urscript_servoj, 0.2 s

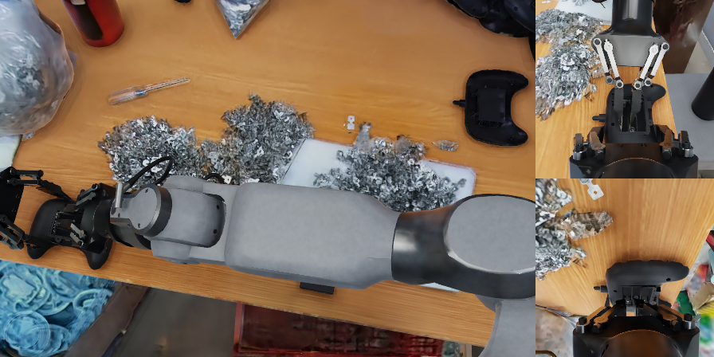R joints 22 81 -77 94 -105 26 0, 374 295 18, 7 71 -70, -100 1 -9, 9. L joints 133 9 -76 -95 -43 -8 61, 369 296 10, 1 -65 -76, -100 -2 0, 67. Camera 164 -43 1038, 30 5 -95, 18 -98 0
servoj([0.3908, 1.4210, -1.3516, 1.6385, -1.8276, 0.4484, -0.0073]) # right
rq_move(228) # right
servoj([2.3215, 0.1561, -1.3313, -1.6577, -0.7427, -0.1429, 1.0622]) # left
rq_move(61) # left

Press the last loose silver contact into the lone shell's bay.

servoj([0.3931, 1.4022, -1.3564, 1.6559, -1.8303, 0.4508, -0.0076]) # right
rq_move(220) # right
servoj([2.3192, 0.1558, -1.3314, -1.6605, -0.7398, -0.1379, 1.0626]) # left
rq_move(81) # left
